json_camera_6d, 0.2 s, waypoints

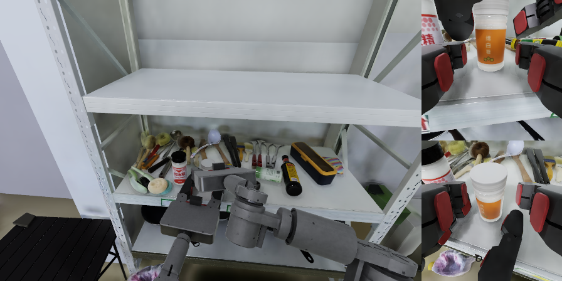R -6 130 859, -20 4 98, 98 -6 20, 106. L -16 174 870, 22 -40 89, 97 17 -17, 106. Base. Camera 623, 1 -87 -50
{"right": {"position": [-0.006, 0.130, 0.859], "rotation": [-0.064, -0.998, 0.024, 0.977, -0.058, 0.205], "gripper": 0.106}, "left": {"position": [-0.016, 0.174, 0.870], "rotation": [0.078, -0.900, -0.430, 0.972, 0.165, -0.169], "gripper": 0.106}, "base": [0.000, 0.000, 0.000]}

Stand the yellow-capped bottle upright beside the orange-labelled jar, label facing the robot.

{"right": {"position": [-0.003, 0.133, 0.853], "rotation": [-0.064, -0.998, 0.025, 0.977, -0.058, 0.204], "gripper": 0.106}, "left": {"position": [-0.018, 0.177, 0.864], "rotation": [0.078, -0.899, -0.430, 0.972, 0.165, -0.168], "gripper": 0.106}, "base": [0.000, 0.000, 0.000]}
